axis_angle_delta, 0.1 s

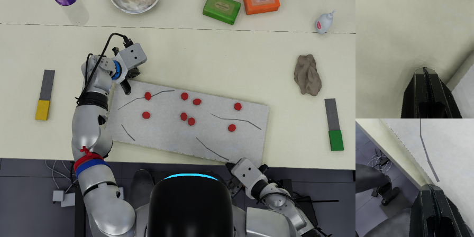R 132 -112 19, 55 56 -62, 72 -69 1, 0. L 391 134 14, 24 -47 -85, -88 -48 1, 0. Camera 76 23 921, 20 0 -98, 0 -100 0

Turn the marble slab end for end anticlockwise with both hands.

right position: -0.6 0.4 -0.2; rotation: 0.60 0.80 0.07 1.0
left position: 0.1 -0.4 0.2; rotation: 0.42 -0.08 -0.90 1.1
